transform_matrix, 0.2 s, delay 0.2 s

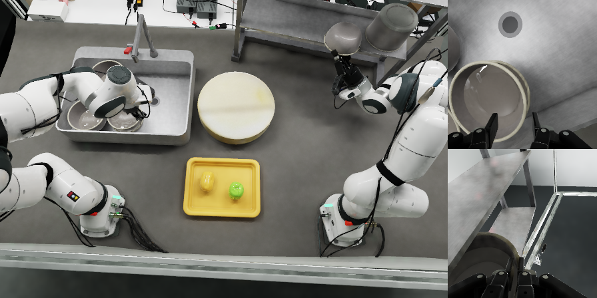R 617 -450 294, 45 71 55, -89 41 19, 10. L 346 401 170, 11 18 -98, -48 -85 -21, 47. Camera -190 7 1220, 35 0 -94, 4 -100 1
right matrix: 0.091 -0.890 0.447 0.617 0.574 0.414 0.706 -0.450 -0.814 0.192 0.548 0.294; gripper: 0.010
left matrix: 0.868 -0.485 0.105 0.346 -0.496 -0.850 0.178 0.401 0.003 -0.207 -0.978 0.170; gripper: 0.047

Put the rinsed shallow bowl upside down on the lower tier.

right matrix: 0.110 -0.880 0.462 0.638 0.586 0.432 0.685 -0.460 -0.803 0.195 0.563 0.283; gripper: 0.000
left matrix: 0.868 -0.486 0.100 0.344 -0.497 -0.849 0.181 0.403 -0.003 -0.207 -0.978 0.171; gripper: 0.046
